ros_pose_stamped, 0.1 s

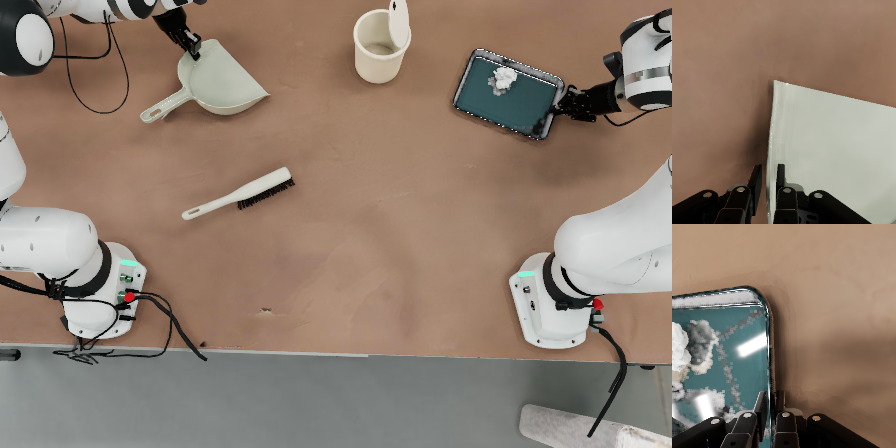R 460 -589 17, 20 52 -83, -31 -77 -56, 12. L 592 373 34, -13 -18 -97, -56 -80 22, 17. Camera -190 -8 1175, 27 -1 -96, 2 -100 1
right_pose: {position: {x: 0.4598, y: -0.5888, z: 0.0174}, orientation: {x: -0.940, y: 0.182, z: -0.053, w: 0.285}}
right_gripper: {position: 0.0118}
left_pose: {position: {x: 0.5916, y: 0.3735, z: 0.0338}, orientation: {x: 0.947, y: -0.299, z: -0.034, w: 0.108}}
left_gripper: {position: 0.0167}

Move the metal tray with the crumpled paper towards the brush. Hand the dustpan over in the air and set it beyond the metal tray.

right_pose: {position: {x: 0.4607, y: -0.5904, z: 0.0214}, orientation: {x: -0.938, y: 0.185, z: -0.056, w: 0.289}}
right_gripper: {position: 0.0003}
left_pose: {position: {x: 0.5916, y: 0.3735, z: 0.0374}, orientation: {x: 0.947, y: -0.299, z: -0.034, w: 0.108}}
left_gripper: {position: 0.0003}
